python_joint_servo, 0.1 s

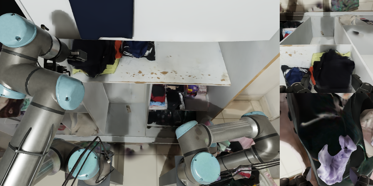R joints 14 11 124 -237 -120 -247, 70 -526 -501, -44 -30 -85, -10 -92 38, 79. L joints 72 -127 111 -103 -82 -15, 371 309 329, 51 -2 -86, 1 100 -1, 88. Camera -87 20 842, 51 1 -86, 3 -100 0
right.servo_j([0.253, 0.185, 2.170, -4.131, -2.093, -4.319])
right.gripper.move(0.079)
left.servo_j([1.254, -2.225, 1.939, -1.800, -1.430, -0.266])
left.gripper.move(0.088)

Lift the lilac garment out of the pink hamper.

right.servo_j([0.248, 0.174, 2.135, -4.052, -2.110, -4.238])
right.gripper.move(0.078)
